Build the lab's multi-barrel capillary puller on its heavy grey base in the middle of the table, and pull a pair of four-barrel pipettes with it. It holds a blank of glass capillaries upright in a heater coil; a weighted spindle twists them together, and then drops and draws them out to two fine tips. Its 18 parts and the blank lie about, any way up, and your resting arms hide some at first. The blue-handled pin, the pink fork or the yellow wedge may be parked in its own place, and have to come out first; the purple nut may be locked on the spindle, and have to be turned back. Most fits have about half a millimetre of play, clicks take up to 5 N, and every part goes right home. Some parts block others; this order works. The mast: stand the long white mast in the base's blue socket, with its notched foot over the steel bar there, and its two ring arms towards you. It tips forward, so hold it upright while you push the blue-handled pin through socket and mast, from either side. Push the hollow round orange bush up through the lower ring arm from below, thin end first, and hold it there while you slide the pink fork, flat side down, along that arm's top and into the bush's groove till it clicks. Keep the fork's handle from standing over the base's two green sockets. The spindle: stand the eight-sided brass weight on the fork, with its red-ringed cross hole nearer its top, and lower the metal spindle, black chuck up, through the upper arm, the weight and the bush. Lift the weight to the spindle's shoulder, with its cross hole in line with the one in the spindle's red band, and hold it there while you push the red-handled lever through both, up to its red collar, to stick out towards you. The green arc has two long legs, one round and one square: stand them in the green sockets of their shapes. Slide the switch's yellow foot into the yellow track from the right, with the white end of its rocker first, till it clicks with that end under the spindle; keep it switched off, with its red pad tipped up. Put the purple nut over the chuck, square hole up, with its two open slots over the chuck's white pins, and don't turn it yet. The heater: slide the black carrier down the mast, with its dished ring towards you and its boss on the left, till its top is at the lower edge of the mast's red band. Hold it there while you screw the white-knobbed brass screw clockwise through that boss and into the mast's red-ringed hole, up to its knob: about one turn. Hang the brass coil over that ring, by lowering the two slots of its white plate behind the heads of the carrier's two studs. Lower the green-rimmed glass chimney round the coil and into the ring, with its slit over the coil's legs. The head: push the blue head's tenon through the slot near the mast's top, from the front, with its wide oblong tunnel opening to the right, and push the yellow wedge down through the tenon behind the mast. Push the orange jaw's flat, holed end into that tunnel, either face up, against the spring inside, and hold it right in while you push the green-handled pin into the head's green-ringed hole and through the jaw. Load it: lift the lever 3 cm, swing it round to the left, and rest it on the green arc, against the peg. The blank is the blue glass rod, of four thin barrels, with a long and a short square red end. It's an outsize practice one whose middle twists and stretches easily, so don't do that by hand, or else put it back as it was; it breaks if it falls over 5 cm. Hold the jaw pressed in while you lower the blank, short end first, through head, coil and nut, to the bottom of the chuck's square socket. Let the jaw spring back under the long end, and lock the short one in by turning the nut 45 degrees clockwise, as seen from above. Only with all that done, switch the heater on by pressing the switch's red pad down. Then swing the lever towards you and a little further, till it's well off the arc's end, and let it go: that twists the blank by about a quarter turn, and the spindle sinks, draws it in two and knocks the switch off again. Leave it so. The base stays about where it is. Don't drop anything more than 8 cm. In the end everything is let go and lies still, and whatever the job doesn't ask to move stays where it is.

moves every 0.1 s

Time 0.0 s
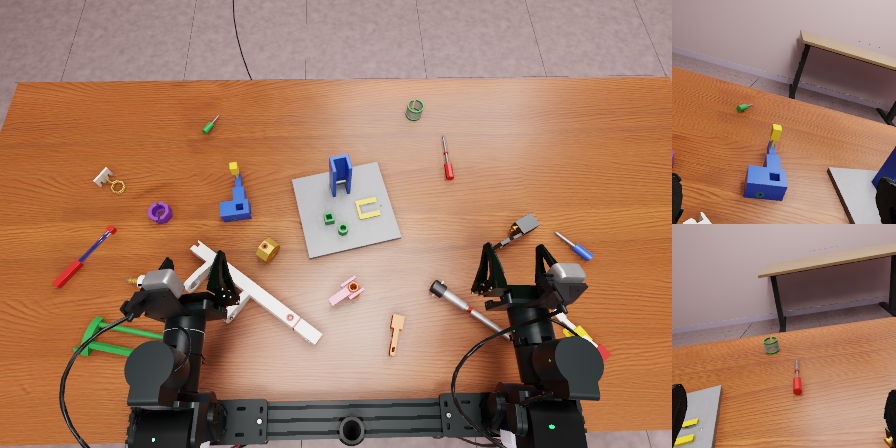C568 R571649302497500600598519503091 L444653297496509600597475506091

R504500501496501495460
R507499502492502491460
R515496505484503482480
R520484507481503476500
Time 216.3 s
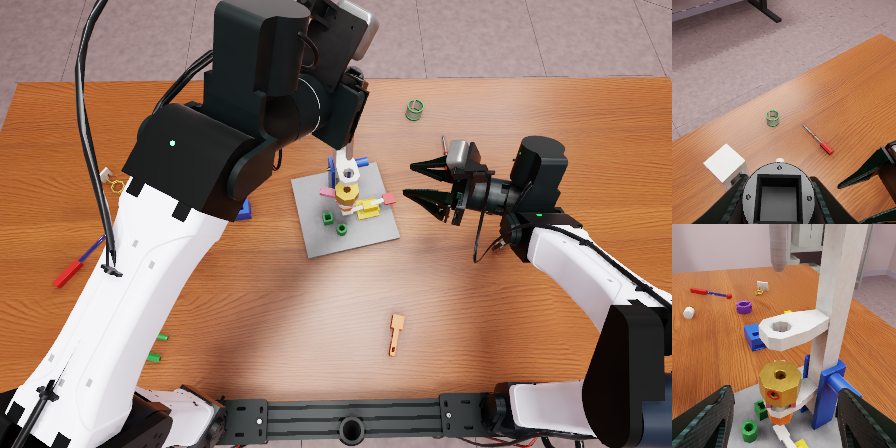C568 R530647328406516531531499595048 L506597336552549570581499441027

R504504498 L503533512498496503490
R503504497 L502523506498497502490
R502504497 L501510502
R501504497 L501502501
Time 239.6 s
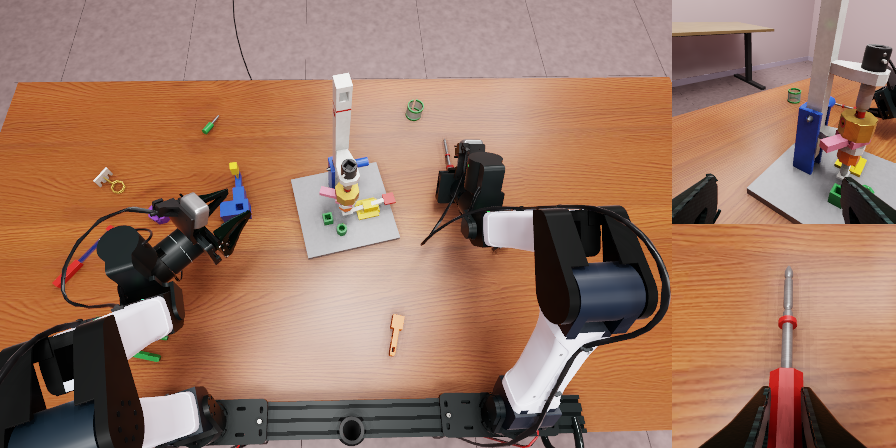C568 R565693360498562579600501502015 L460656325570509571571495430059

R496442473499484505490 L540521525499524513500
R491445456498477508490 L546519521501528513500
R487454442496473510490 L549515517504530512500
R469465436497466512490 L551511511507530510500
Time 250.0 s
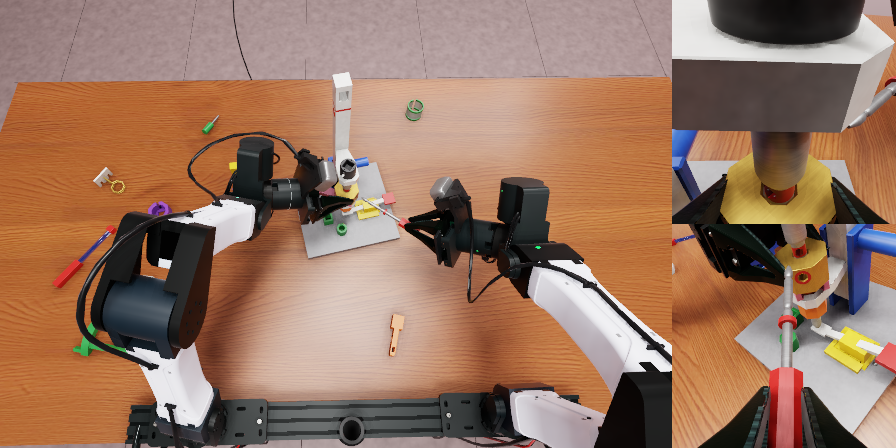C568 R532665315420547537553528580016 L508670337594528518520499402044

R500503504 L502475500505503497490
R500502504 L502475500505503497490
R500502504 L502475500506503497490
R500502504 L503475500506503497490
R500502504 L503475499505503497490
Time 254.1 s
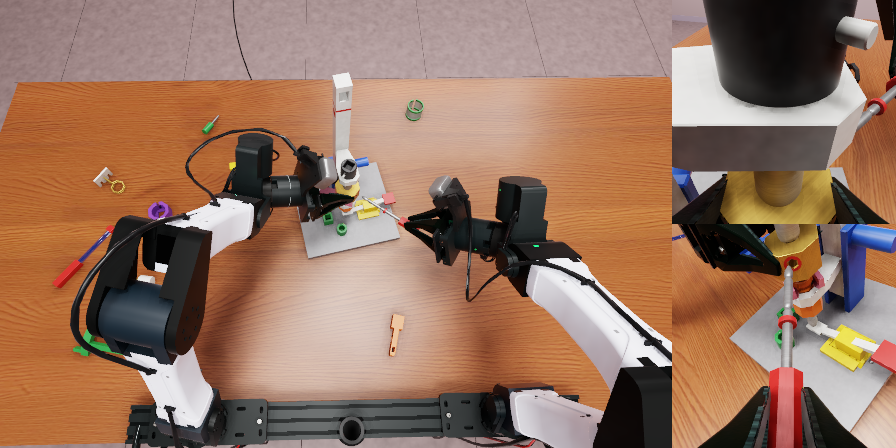C568 R532665316421548538554528579016 L508667336595527518519500402044

L503481499505504496490
L503481499505504496490
L503482499505504497490
L502482499505504497490
L503481499505504497490
L503481499505504496490
L503481499505504496490
L503482499505504497490
L503482499505504497490
L503481499505504497490
L502481499505504496490
L502481499505504496490
L503482499505504497490
L503481499505504497490
L503481499505504497490
L503481499505504496490
L503481499505504496490
L503481499505504497490
R499504501 L503482499505504497490
R499508502501500501490 L503481499505504497490
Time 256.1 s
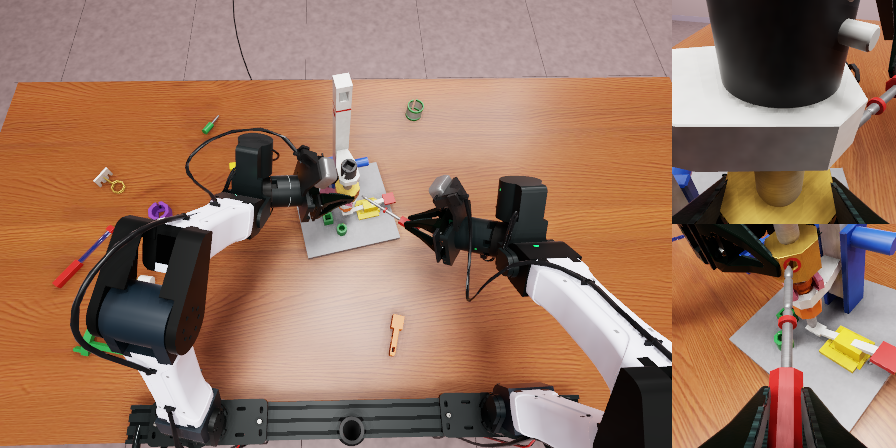C568 R532665317421547539554526580015 L508667336595526518519499402044

R497508503 L502481499505504496490
R496512500 L502481499505504496490
R495513497495500501490 L503481499505504497490
R496512497496500500490 L503482499505504497490
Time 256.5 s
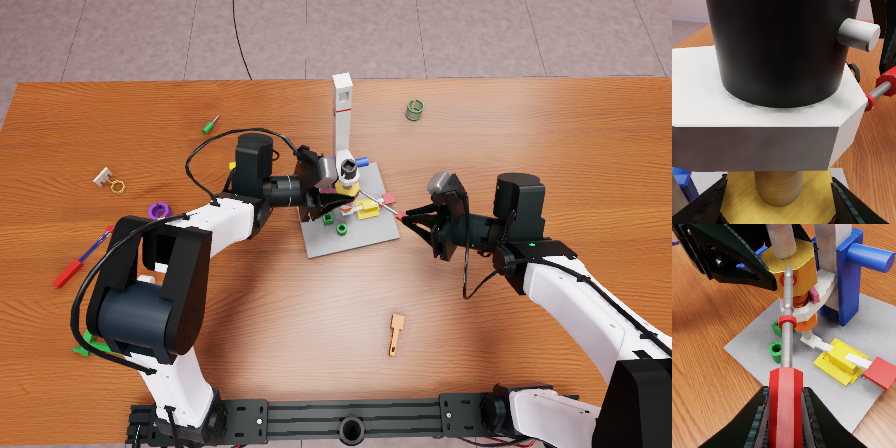C568 R531664318420545540554524581016 L508667336595526518519499402044

R497512497496500500490 L503481499505504497490
R499512497496500500490 L503481499505504496490
R500511497496501500490 L502481500505504496490
R500510497497501500490 L503481499505504497490
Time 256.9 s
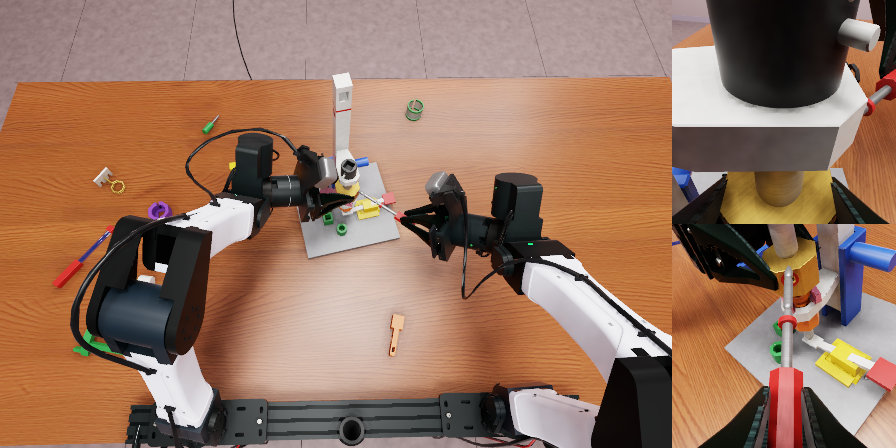C568 R531665318420545539554525581016 L508667336595526518519499402044

R500510497497501500490 L503481499505504497490
R500511496496500500490 L503481499505504497490
R500511496496500500490 L502481500505504496490
R500511496496500500490 L502481499505504496490
R500511496496500500490 L503481499505504497490
R500511496496500500490 L503481499505504497490
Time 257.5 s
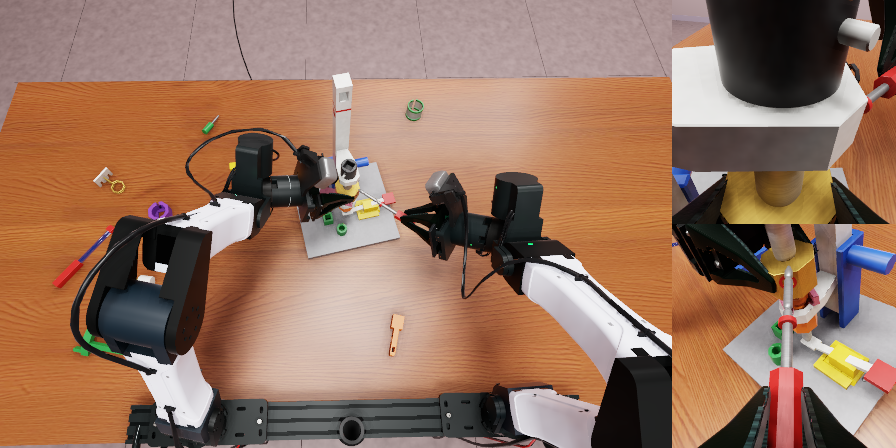C568 R531665319420545540554525581016 L508667336595526518519499402044

R500511496496500500490 L503481499505504496490
R500509496497500500490 L503481499505504496490
R500508496 L503481499505504496490
R500508496 L503481499505504497490
R500508496 L503481499505504497490
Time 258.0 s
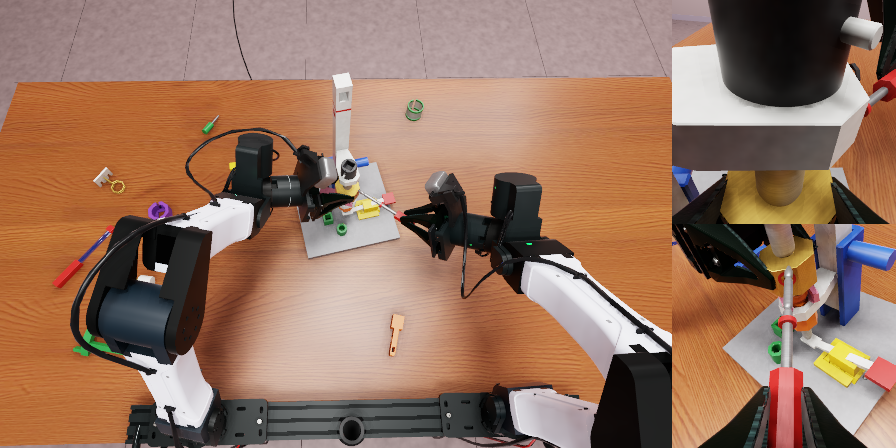C568 R531665319420546539554525580016 L508668337595527518519499402044

R500508495 L503481499506504496490
R500507495 L503480499506504496490
R500507495 L503480499506505496490
R500506495 L503480499506505496490
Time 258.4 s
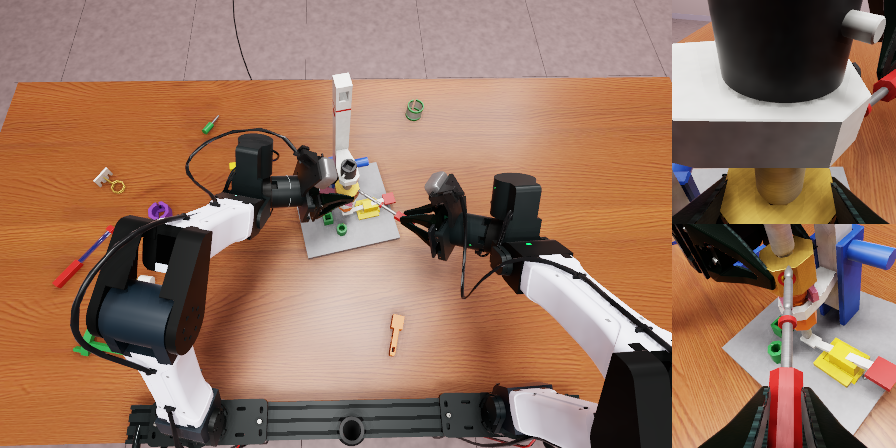C568 R531666319420545539554525580016 L508668337595527519520499402044

R500506495 L503480499506505496490
R500506495 L503480499505505496490
R500506496 L503480499505504496490
R500506496 L503480499506504496490
R500504497 L503480499506505496490
L503480499505505496490
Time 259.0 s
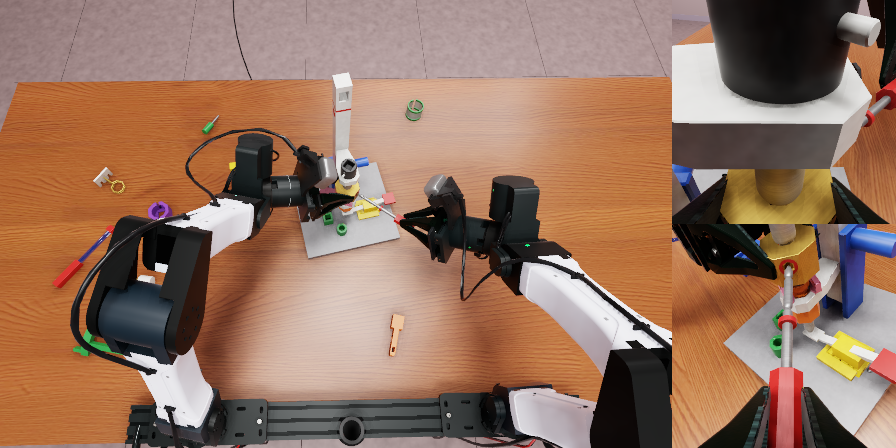C568 R531667318420546539554526580016 L508668337595527519519499402044

L503480499505505496490
L503480499505504496490
L503480499505504496490
L503481499505504496490
R498499500 L503479499506505496490
R497499501 L503476499507505496490
R497499502 L504474498507506495490
R497499503 L504472498508506495490
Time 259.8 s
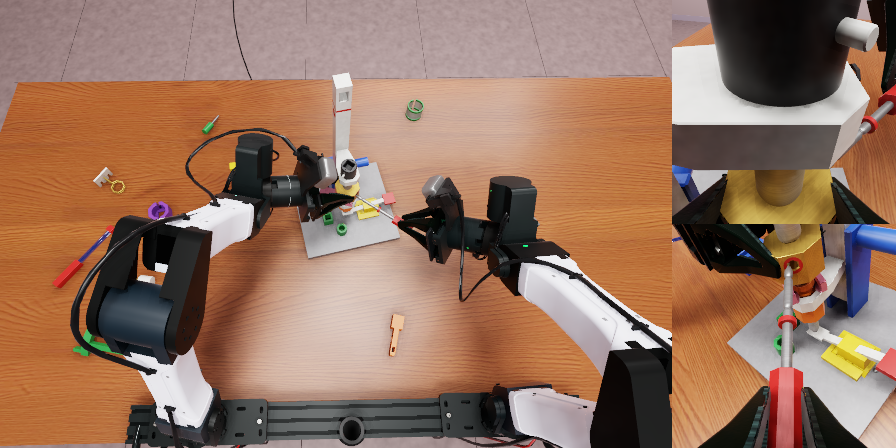C568 R530667317420547538554528580016 L508667337595526518519499402044

R496498505 L504469498509506495490
R494496506 L505466498509507494490
R492495507 L505464498510507494490
R491494508502499501490 L505462498511508493490
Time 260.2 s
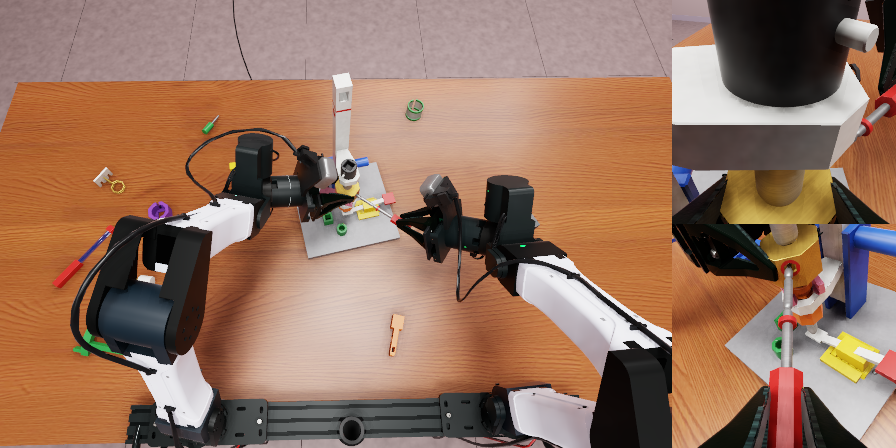C568 R529667318421547539555527579016 L508667336595526518519499402044

R489494509502498501490 L505461498511508493490
R487493509502498501490 L505460498511508493490
R486493509502498501490 L505460498511508493490
R486492509502497501490 L505460498511508493490
